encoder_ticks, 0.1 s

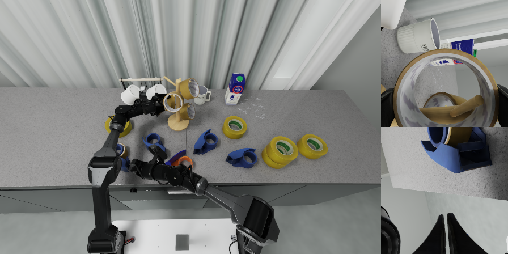R joints 59 103 -82 46 20 41, 241 197 137, 26 82 -51, -17 -48 -86, 0. L joints -3 138 -125 -87 59 13, 602 94 150, 54 -83 -15, -7 -23 97, 90. Camera 0 1 783, 57 -5 -82, -2 -100 4
2715,3217,1118,2566,2278,2515,0,2014,3619,628,1058,2721,2201,90

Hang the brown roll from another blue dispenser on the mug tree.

2715,3217,1118,2566,2278,2515,0,2014,3621,623,1065,2729,2197,79
